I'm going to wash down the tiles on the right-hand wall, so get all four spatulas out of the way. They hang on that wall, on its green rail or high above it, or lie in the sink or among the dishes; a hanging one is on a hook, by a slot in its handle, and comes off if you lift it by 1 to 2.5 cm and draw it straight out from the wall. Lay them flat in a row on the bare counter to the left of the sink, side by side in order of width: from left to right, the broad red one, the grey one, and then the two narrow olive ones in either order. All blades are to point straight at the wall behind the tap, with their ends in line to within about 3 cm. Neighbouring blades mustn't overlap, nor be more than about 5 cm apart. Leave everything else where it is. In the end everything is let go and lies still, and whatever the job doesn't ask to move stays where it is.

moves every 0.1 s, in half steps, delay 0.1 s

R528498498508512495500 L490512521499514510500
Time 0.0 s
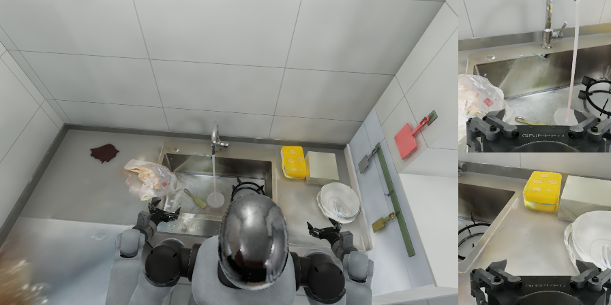C555 R606786354486558580598498518102e583745209 L438781372529555579594500465102e416736225

R554494496515522491500 L481524542497528518500
R563494491517528489500e450480478 L474534552496534522500
R566492493519530488500e462474479 L474538550496532522500e381466594
R552494494517528491494 L480540548496532522500e393456595
R550492498517530491494 L485542543494532525500
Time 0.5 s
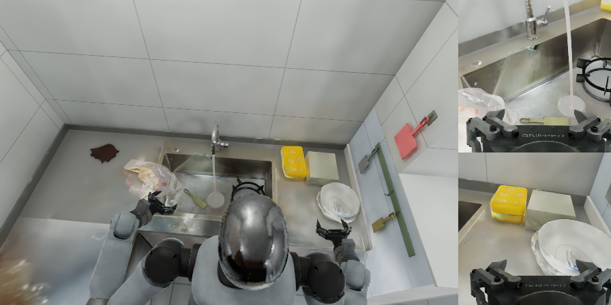C555 R621782353511544589599486494101e574743207 L434788384539563567579515440102e395732244

R548484504517530491460e474498498 L491544543496532524483
R545480507519528490460e494494496 L499544542496532522483
R535482505517526491460 L503550538496532522460
R533482505515528491478 L507548540498534524460
R531474510517530491489e489518511 L513552535496532524468
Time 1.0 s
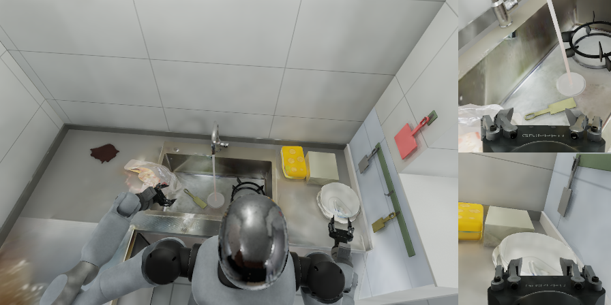C555 R634777354539527588592479466049e565745208 L436800394543573553552527419061e378722270

R529472510519528490500e507514509 L515552535496532524486
R521476508517526491500 L520556528498532524500
R526476504517528491500 L516552523498528522500
R512486505512516495500e519512509 L509536511497518516500e506516548
R512486501512516495500e536508503 L515540517497522518500e520586523
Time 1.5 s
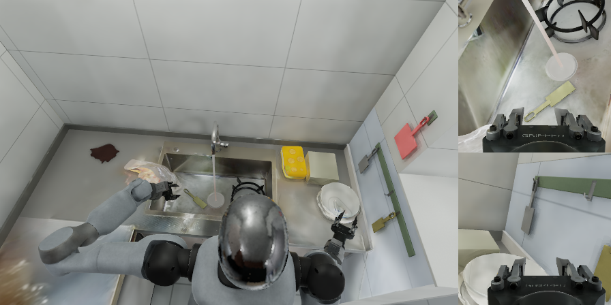C555 R641770355560511579579478443046e561751213 L440811400540582541526533409047e372711296

R516480499513522491500 L530550524498528520500
R520480496517528491500 L536556527500530522500
R523478492519530490500e507538536 L534558525500530522500
R523482488517530491500e525534532 L534560519498532522500
R517480493517526487500 L528560520498530524500
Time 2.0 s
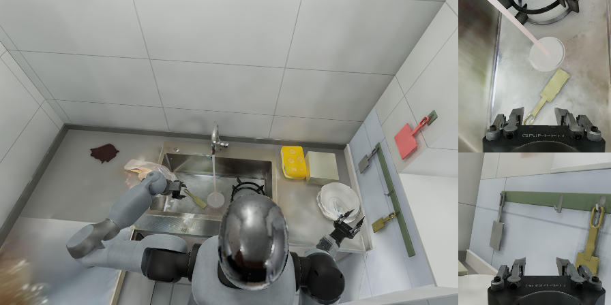C555 R647764352578494562561481423046e563758219 L447825404532590531494534406047e381732305

R521484486517526489500 L520560519498530524500
R524488478517528491500e515534541 L517560515498532524500
R526488474517530489500e533532538 L505560516498530524500
R521488482515524489500 L503554514498528522500
R511496489509514493500 L499536510497518514500
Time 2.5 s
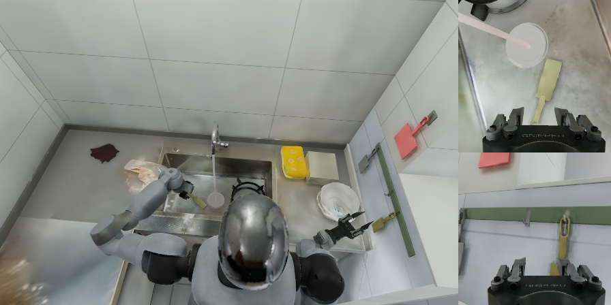C555 R653758346589477538537489408046e567766228 L451839409519596522461528412047e391743318

R511498485508512495500e537510515 L497528508499514512500
R514496479510516495500e553508514 L491528511499514514500
R511492491508512493500 L496528504499514512500
R509496493506508496500 L494522506499512510500
R508500493504506496500e537502509 L494518504499508508500
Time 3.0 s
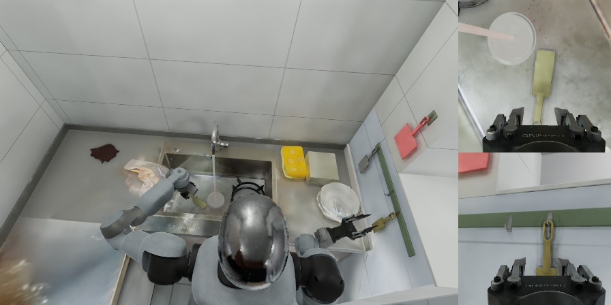C555 R656757341592469524524495403046e573770234 L450847411510598519445522419047e396746324

R507498491504508496500e541500507 L496514504500506506500
R506498498504504498500 L494512502498508504500
R506498496504504498500 L496512504498508504500
R505498492504506498500 L494512506500506506500
R507498491504506498500 L496514500500506506500
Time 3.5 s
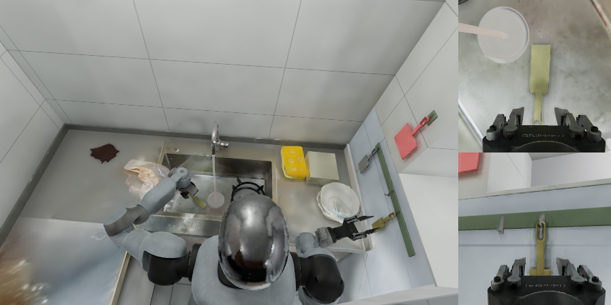C555 R658756339592466519519497402046e577770235 L449850412507598519440519422047e398747326

R506500494 L498508500
R504500496
hold
hold
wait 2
R523484506502502498483 L501528512500500502482
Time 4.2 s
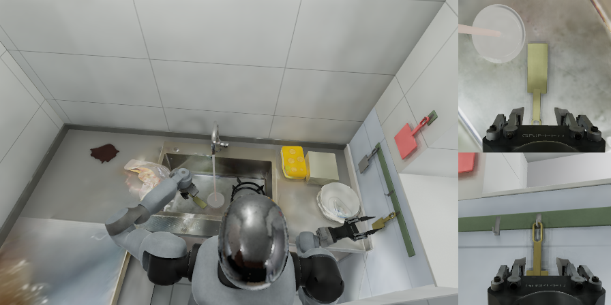C555 R658756338592466517517498401046e577771237 L448851412505598519438518424047e399748327

R545468514504504498483 L502556524500500504482
R539468517504502498488 L499552514500500504487
R527480512 L492534505
R525490508 L492526505
R520490504 L500522500
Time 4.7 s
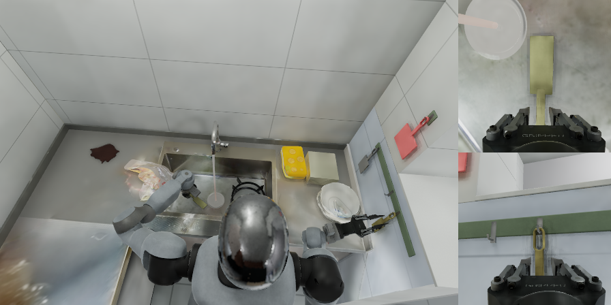C555 R666752340592465514515501401030e580773240 L449860416503598520437518424030e404751329

R512492503 L496516498
R506498504498500500470 L496508500498500500471
R502498504498500500470 L498504498498500500471
R500498504500500500482 L500502498500498500481
R500498504500498500487 L500502496500498500487
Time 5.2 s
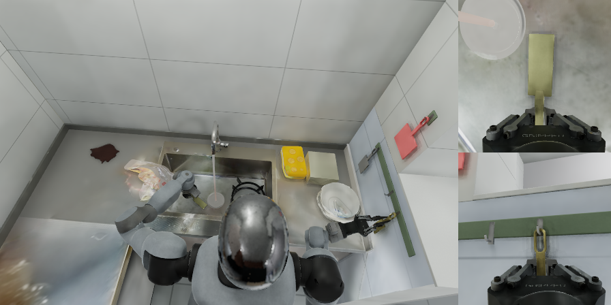C555 R668751341592465514515500401014e582773241 L449863416503598519437517424014e405752330

R500498504500498500487 L500500496500500500487
R500498502500500500487 L500500496500500500487
R500484500 L500492498
R500470500 L498484500
R470470502502492500490 L500466502
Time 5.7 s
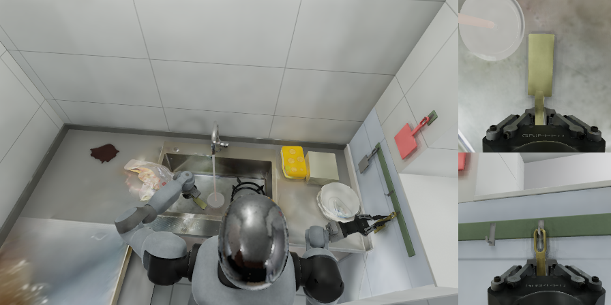C555 R668748341593465514515500401014e582772240 L449862415503598519437517424014e404752330

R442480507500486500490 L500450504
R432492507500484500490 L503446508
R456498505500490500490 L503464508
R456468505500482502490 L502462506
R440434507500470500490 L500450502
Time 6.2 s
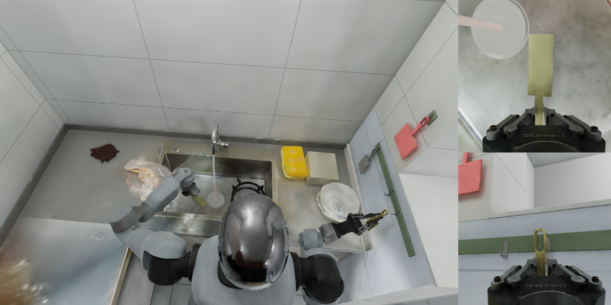C555 R657744342591464523525500403014e580769235 L449854415503598519437517424014e402749329

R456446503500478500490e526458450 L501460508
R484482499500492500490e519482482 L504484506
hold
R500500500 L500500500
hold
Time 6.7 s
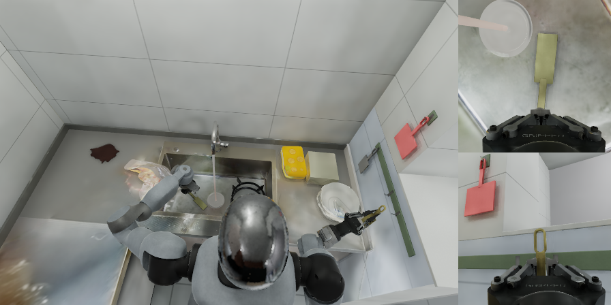C555 R651736343587464533536500407014e583763227 L448848416503598519437517424000e400748330

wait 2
L500506500496502500530
L502510500492502501530
L502512500492502501524
L500512500492502499507
L498514498490502499500
L498514502490502501500
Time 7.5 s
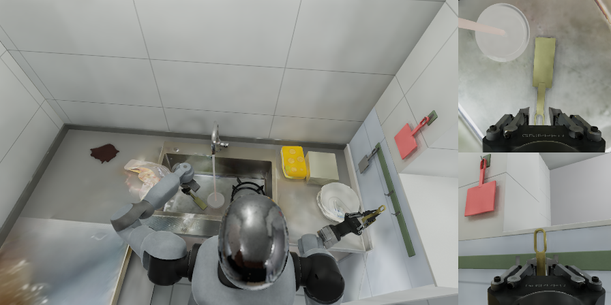C555 R651736343587464534536500407014e584763227 L449851415504599512436512424029e403748332

L500514500490504501500
L500514500492504501500
L498512500492502501500
L500512500494500500500
L498512502496500500500e507492517
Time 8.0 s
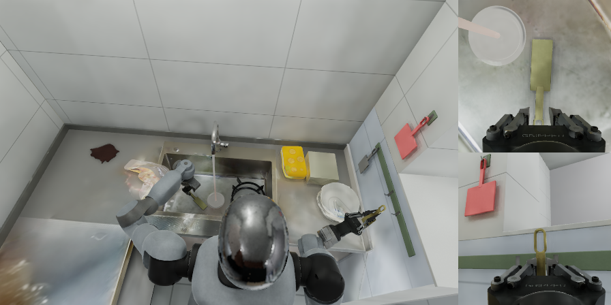C555 R651736343587464534536500407014e584763227 L450853415504600505434507425029e407749336

L498514500494502500500e505490518
L494514502
L496514500496500500500
L500514498496502500500
L500512502496502500500
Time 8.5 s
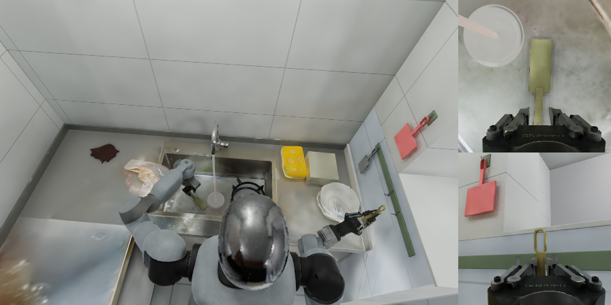C555 R651736343587464534536500407014e584763227 L450857415505600501433504426029e409749339

L500512502496502500500
L498514500494502500500
L498514498
L498514500496500500500
L498514500496500500500
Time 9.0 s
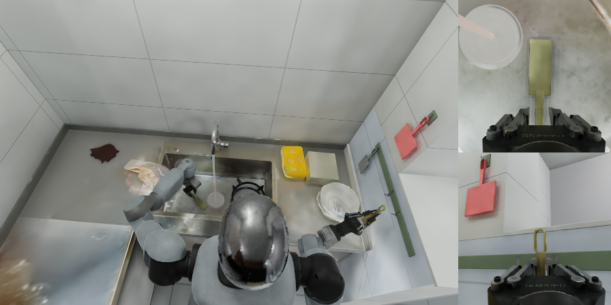C555 R651736343587464534536500407014e584763227 L450860414505600498432501427029e412749341

L500512502496502500500e511492517
L498510502e507490515
L496506502
L500506500
L502506502
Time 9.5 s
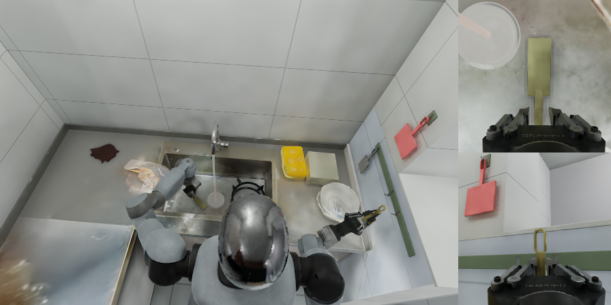C555 R651736343587464534536500407014e584763227 L450862414504600495432500427029e414748343

L500506500
L498506500
L498506500
L498508500
L500508500
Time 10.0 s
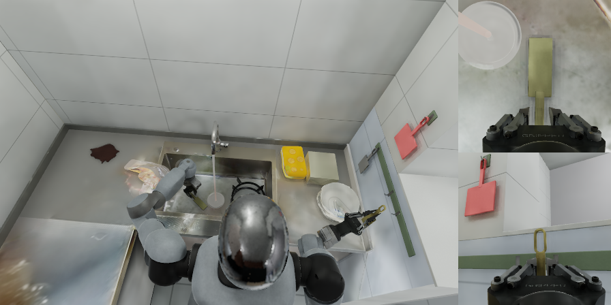C555 R651736343587464534536500407014e584763227 L450863414505600495432500427029e415749344

L500500500
hold
hold
hold
hold
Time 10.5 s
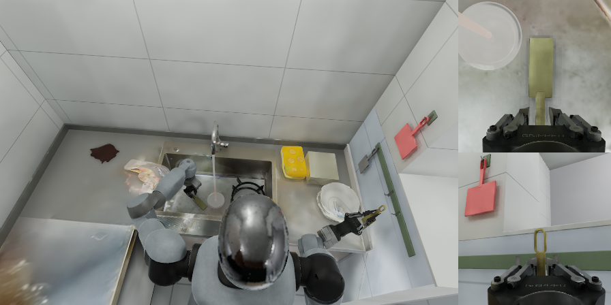C555 R651736343587464534536500407014e584763227 L451863415505600495432500427029e415749344

L498502500500500500491
L498502500500500500491
L498502502500500500473
L500502502500500500478
L500502502500500500487
L502500500500500500487
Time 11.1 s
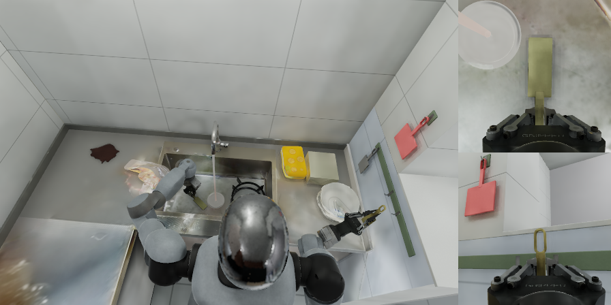C555 R651736343587464534536500407014e584763227 L450863415505600495432500427014e415749344

L502500500500500500487
L502472500
L502444500
L502422506
L505416508
L506448506
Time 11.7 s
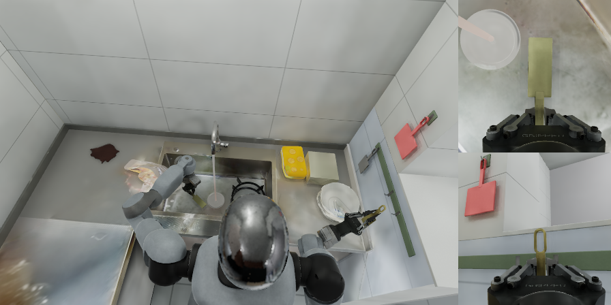C555 R651736343587464534536500407014e584763227 L450851414504600495432499427014e411746343

L506480506
L502496500
hold
hold
hold
hold
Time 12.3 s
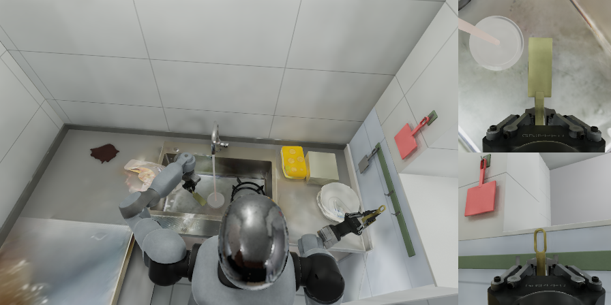C555 R651736343587464534536500407014e584762226 L450848415504600495432500427014e407744342

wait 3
R470498504501492488490 L513476487501492490490
R440494509500484476490 L528452474500482480490
R458510507497488486490 L517464483501488486490
R458508507497488484490 L521462482501490484490
R439496511500482474490 L526452470500482478490e451470470
R429504512498480472490 L514440471500478478490e441460463
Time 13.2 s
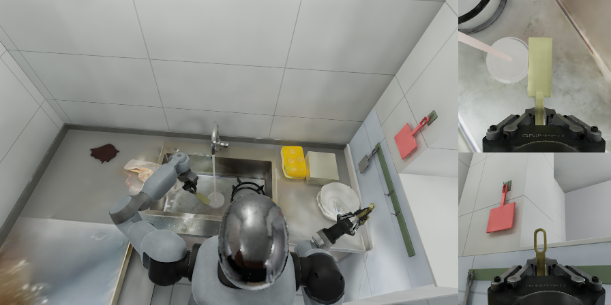C555 R637733345573447544547493412014e586759223 L456837409522597497445510417014e399741335

R429504512498482472490e497488486 L515442465498480480490
R429504512498482472490e491492489 L515444463498478480490
R431506509498482474490 L505442465500476480490
R429504510498482474490 L497442466498476480490
R429502510500482472490 L495444464499476482490
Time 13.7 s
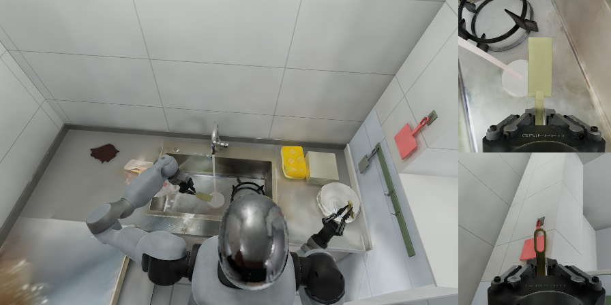C555 R619732347548431554558478421014e588756220 L458822400540592502467516407014e386731322

R429502510500482472490 L487446465499474484490
R431502509500484472490e504500502 L483446463497474484490
R429500510500484472490e502502504 L475448464497474484490
R433500509500486472490 L471452464497472486490
R431498509502486472490 L463456465497472488490
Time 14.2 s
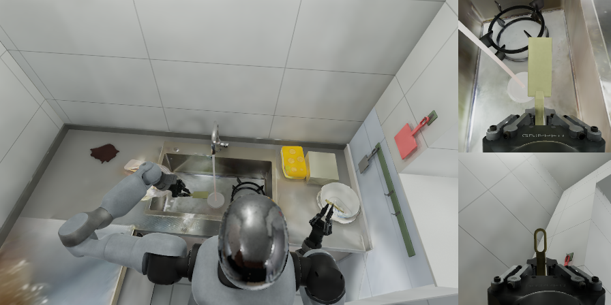C555 R599731350519422560561462430014e591756221 L453808391552585512495517402014e375713308

R430496507502484472490 L463456465497474488490
R428498508502484472490 L459462467495476490490
R428498508502486472490 L459470469495478492490
R429498510502486474490 L459476469495478492490
R429498510502486474490 L457476469496476494490
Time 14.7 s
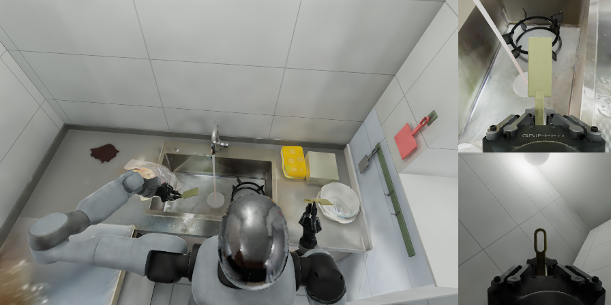C555 R581730352490420559558447438014e596756223 L443798385556580522519513403014e372687299

R429498510502488474490 L454478474498476494490
R428496508502488474490 L454478474498478494490
R426494508502488474490 L450482474496478494490
R426494508502488474490e536498519 L450480478496476494490e521430490
R426494506502488474490e536498521 L448484478496476496490e523436492
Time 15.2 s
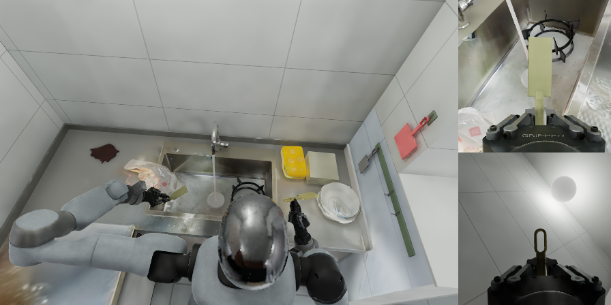C555 R564730354467424557550435443014e601756227 L432792380555578531539509408014e375668294

R426494506504488474490 L446486478498478496490
R426494506504488476490 L446488480498478496490
R426496508502490476490 L442488482498476496490
R428496506502490478490 L443488484498476496490
R426494506502490478490 L439490485498476498490
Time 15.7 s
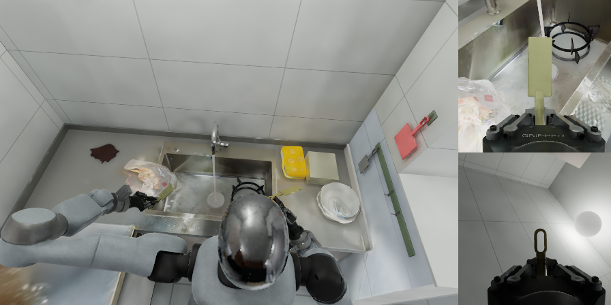C555 R543730356443436551538424447014e608757232 L418787375550576541559504419014e380655291

R426494506504490478490 L437490489498476498490
R428492506504490480490 L437492489498476498490
R428494508502490480490 L437496489498476498490
R424494504502490480490e515516539 L437496489500476498490
R426494504505490482490e513518543 L437498491500476498490
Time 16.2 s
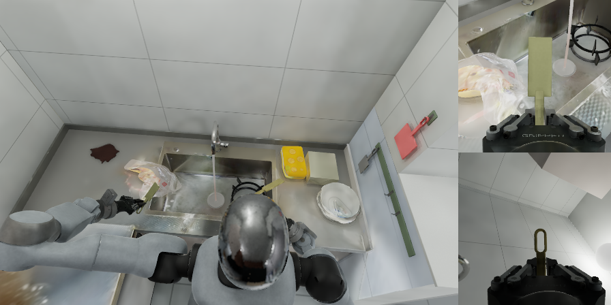C555 R527730358429447546527419448014e610760239 L404785373544576549574501432014e383650288

R426496506505488482490 L435500493498474498490
R426496508503490482490 L433500495498474500490
R426494506503490484490 L433502493500476500490
R424492504505490486490 L433504493500476500490
R424494508505490484490e501526568 L433508495500476500490e501498508
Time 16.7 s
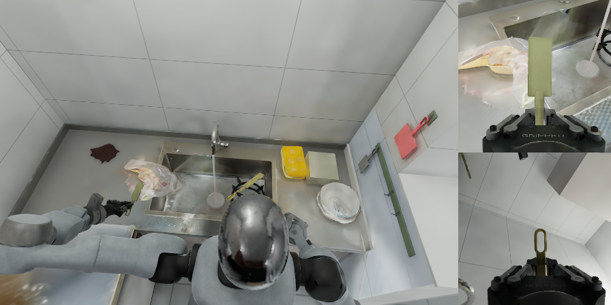C555 R506732361416462538515416449014e610766252 L388785372532575557588499452014e384649287

R426492508503490486490e506522574 L436508497500476500490e501500508
R428494508505488486490 L436512497498474500490
R426496508505488486490 L436514499498474500490
R425498510505490486490 L438514501500476500490
R431496509505490488490e492514583 L442516503500476500490
